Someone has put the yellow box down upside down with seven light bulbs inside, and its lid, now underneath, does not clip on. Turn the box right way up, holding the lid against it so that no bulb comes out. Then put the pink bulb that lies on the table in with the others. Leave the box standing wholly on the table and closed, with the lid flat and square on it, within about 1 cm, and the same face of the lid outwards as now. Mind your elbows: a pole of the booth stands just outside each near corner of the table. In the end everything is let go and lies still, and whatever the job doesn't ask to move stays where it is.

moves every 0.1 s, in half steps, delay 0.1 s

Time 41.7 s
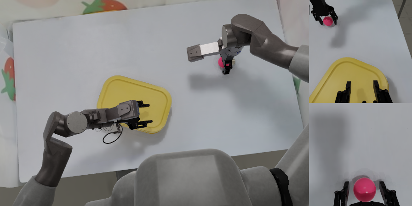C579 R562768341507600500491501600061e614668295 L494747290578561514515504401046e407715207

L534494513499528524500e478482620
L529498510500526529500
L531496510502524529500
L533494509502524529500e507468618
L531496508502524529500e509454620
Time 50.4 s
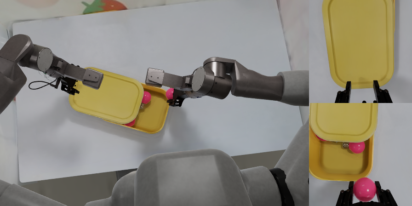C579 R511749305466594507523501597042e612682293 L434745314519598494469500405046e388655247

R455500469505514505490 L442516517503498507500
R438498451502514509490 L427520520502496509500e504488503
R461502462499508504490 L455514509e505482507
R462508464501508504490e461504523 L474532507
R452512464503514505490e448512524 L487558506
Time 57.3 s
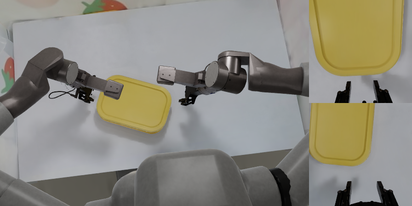C579 R522744307470595506519500598051e617658293 L444752310514599495470499405046e392652253

Re493470505 L482462511
R504498503 L489468506
L493468503
L495466503
L498472502
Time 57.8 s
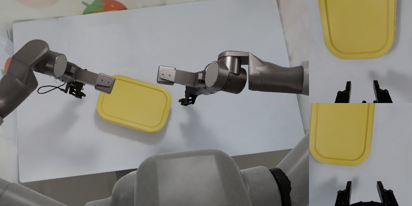C579 R522743307470595506519500598051e617655293 L440744312514599496471500404046e390648249

Re493476505 L498478500e505476497
Re491474504 L498482500e506474499
L496484501
L498484500
L498486500
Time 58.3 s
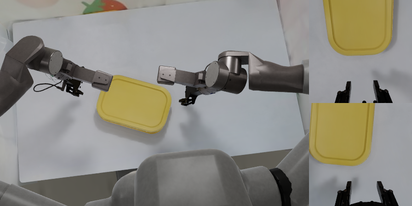C579 R522743307470595506519500598051e616652293 L440739312514599496471500404046e391644248

L498486500
Re493484503 L500492500
Re493484503 L500496500
hold
hold
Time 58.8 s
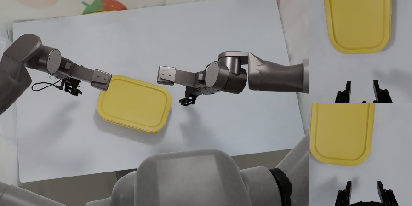C579 R522743307470595506519500598051e615651294 L439738312514599496471500404046e391643248

hold
hold
hold
hold
hold
hold
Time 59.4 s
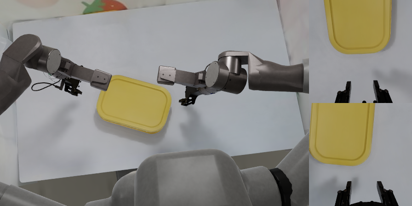C579 R522743307470595506519500598051e615650294 L439737312514599496471500404046e391644247

hold
hold
hold
hold
hold
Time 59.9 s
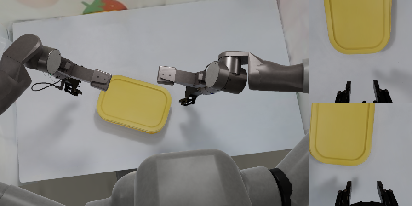C579 R522743307470595505519500598051e615650294 L439737312514599496471500404046e391644247

done
